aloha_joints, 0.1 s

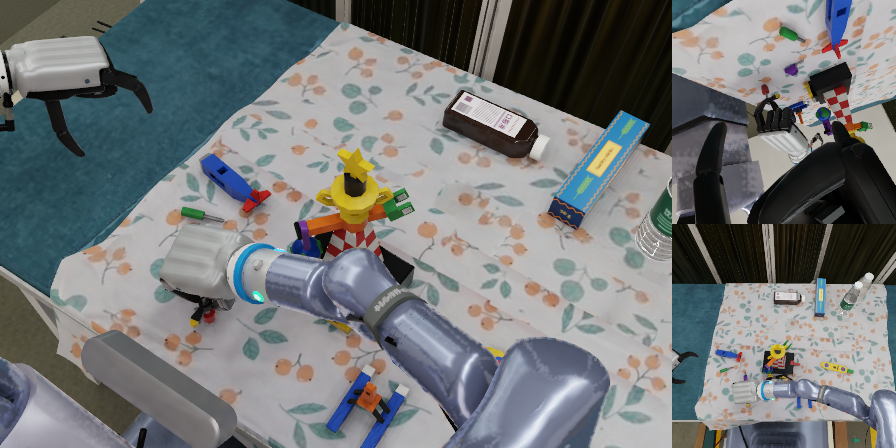R joints 63 -109 41 -71 -42 -21 -100, 269 123 44, -24 -2 -97, -19 98 2, 16, tips -36 76 127, -36 115 133, -33 84 80, -50 84 71, -68 90 65. L joints -28 -56 4 -80 105 70 -27, 361 325 167, -12 -74 -67, 89 -38 26, 92, tips 46 36 129, 48 143 139, 39 83 79, 54 84 68, 70 91 59. Camera 9 -247 822, 48 32 -82, 55 -83 0
[-0.483, -0.981, 0.074, -1.389, 1.835, 1.228, -0.474, 0.93, 0.046, 0.036, 0.129, 0.048, 0.143, 0.139, 0.039, 0.083, 0.079, 0.054, 0.084, 0.068, 0.070, 0.091, 0.059, 1.101, -1.907, 0.708, -1.242, -0.731, -0.363, -1.746, 0.16, -0.036, 0.076, 0.127, -0.036, 0.115, 0.133, -0.033, 0.084, 0.080, -0.050, 0.084, 0.071, -0.068, 0.090, 0.065]

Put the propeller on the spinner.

[-0.483, -0.981, 0.074, -1.389, 1.835, 1.228, -0.474, 1.00, 0.046, 0.037, 0.129, 0.049, 0.143, 0.139, 0.039, 0.083, 0.080, 0.054, 0.084, 0.068, 0.070, 0.091, 0.059, 1.086, -1.935, 0.719, -1.211, -0.734, -0.382, -1.774, 0.00, -0.036, 0.076, 0.127, -0.036, 0.115, 0.133, -0.033, 0.084, 0.080, -0.050, 0.084, 0.071, -0.068, 0.090, 0.065]
